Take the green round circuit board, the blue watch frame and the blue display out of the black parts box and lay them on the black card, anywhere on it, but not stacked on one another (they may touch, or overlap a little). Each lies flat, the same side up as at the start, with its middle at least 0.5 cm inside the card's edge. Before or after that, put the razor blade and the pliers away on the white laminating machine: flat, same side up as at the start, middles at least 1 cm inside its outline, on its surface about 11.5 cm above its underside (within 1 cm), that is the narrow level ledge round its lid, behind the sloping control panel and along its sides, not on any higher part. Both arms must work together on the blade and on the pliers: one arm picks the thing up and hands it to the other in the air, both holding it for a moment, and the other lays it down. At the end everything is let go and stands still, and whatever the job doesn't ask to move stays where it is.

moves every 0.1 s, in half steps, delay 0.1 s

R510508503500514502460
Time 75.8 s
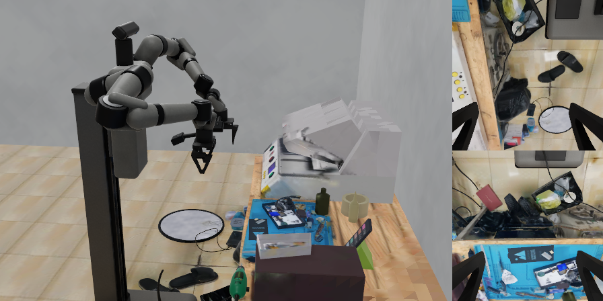C520 R486663650497600504508497600089e425597592 L499671736504600499401504512089e450585797

R520518502498528504460
R535534508501550508460
R545546511503566510475e521532510
R550552515505572512491e526534513
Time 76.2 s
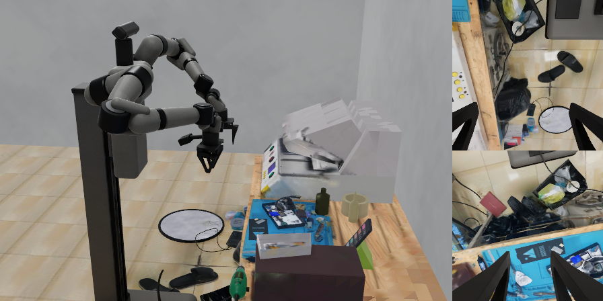C520 R491668652495600505535497594035e427602593 L499671736504600499401504512089e450585797

R562546514503574508500
R570540515504576504500
R556550520507576507500
R552556519509576509500e531548525
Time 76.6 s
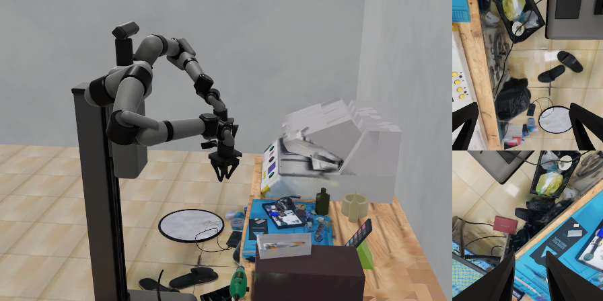C520 R504677654495599513580497560030e432611596 L499671736504600499401504512089e450585797

R552556521511574507500e533546531
R560548520510576503500
R567542521512576499500
R561548526514574499500
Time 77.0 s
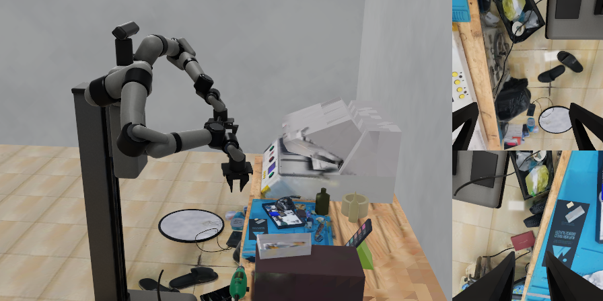C520 R515688656500598522600499508030e438623603 L499671736504600499401504512089e450585797

R556556520512576501500
R559552524512576497500
R561548526512576495500
R549562523512566495500
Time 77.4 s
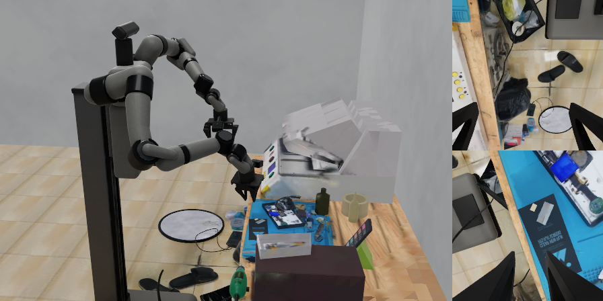C520 R528698658515596525588498453030e442638615 L499671736504600499401504512089e450585797

R541574522510554495500
R518568516506530499500
R501552514504508502500
R502522504
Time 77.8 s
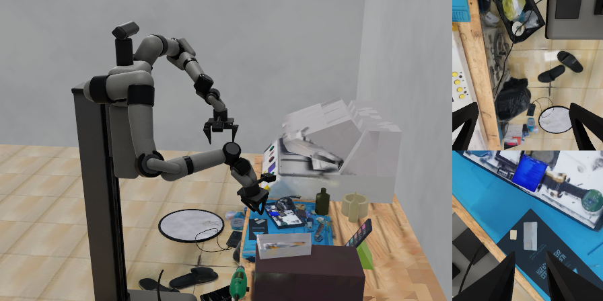C520 R534712661524594524570501428030e443651629 L499671736504600499401504512089e450585797

R504506498
R506498499
R508496499
R508496499
